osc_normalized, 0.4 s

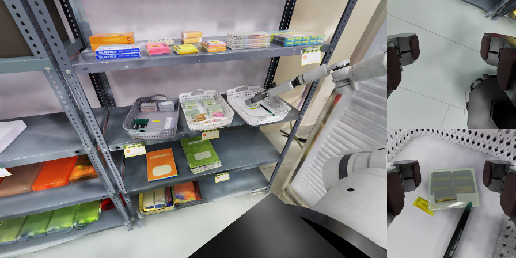R 651 -866 37, 75 13 -64, 14 -99 -3, 101. L 450 435 -68, 28 -2 -96, 1 -100 3, 102. Base. Head -33 38. Camera 46 -33 545, 67 -42 -61, -54 -84 -1

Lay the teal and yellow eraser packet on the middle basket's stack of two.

[0.014, 0.002, -0.040, 0.000, -0.002, 0.001, -1.00, 0.000, 0.000, 0.000, 0.000, 0.000, 0.000, -1.00, 0.000, 0.000, 0.000, 0.000, 0.000]
